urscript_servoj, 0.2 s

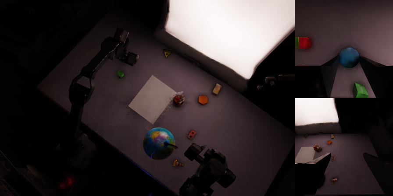R joints 1 69 74 -45 0 -1, 346 -246 284, 77 0 -64, 1 -100 1, 86. L joints 15 132 107 -46 0 0, 501 389 24, 30 8 -95, 26 -97 0, 47. Camera 118 -104 1297, 22 18 -96, 65 -76 0
servoj([0.0090, 1.2017, 1.2943, -0.7925, 0.0013, -0.0088]) # right
rq_move(0) # right
servoj([0.2683, 2.3111, 1.8630, -0.8003, 0.0033, 0.0077]) # left
rq_move(115) # left

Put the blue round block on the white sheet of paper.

servoj([0.2693, 2.2974, 1.8852, -0.8302, 0.0036, 0.0086]) # left
rq_move(251) # left
